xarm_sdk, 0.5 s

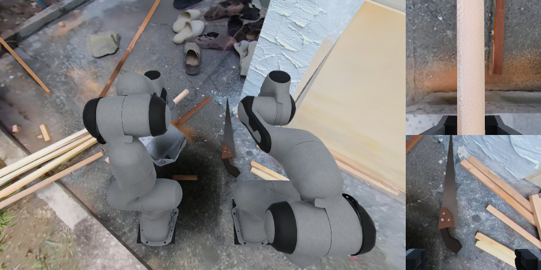R 327 -225 307, 0 -1 -100, 0 -100 1, 78. L 477 234 133, -1 -1 -100, -64 -76 1, 22. Camera -193 34 1156, 47 -2 -88, 1 -100 2
right.set_servo_cartesian([326.7, -225.2, 307.2, 179.5, 0.0, 0.0])
right.set_gripper_position(850)
left.set_servo_cartesian([476.7, 233.7, 132.7, 179.3, 0.3, -40.1])
left.set_gripper_position(239)

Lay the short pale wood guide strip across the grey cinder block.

left.set_servo_cartesian([440.5, 218.8, 125.0, 179.8, 0.3, -40.8])
left.set_gripper_position(0)
